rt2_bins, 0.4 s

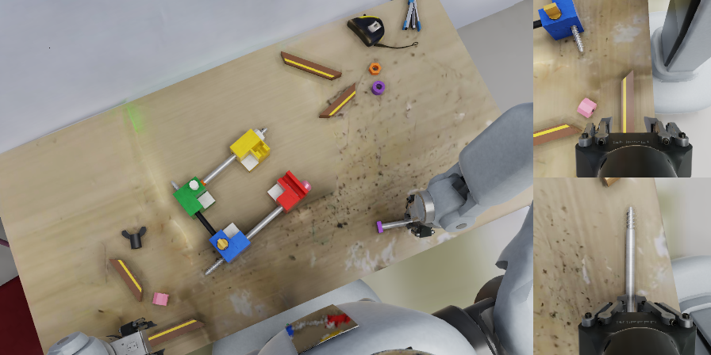R 164 -324 14, 0 0 -100, -97 26 0, 13. L 164 280 73, -1 -26 -97, -100 5 0, 49. Camera 145 41 1239, 20 -9 -98, -42 -91 0

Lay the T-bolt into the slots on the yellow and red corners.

0 137 138 165 129 129 119 255 128 128 128 128 128 128 130
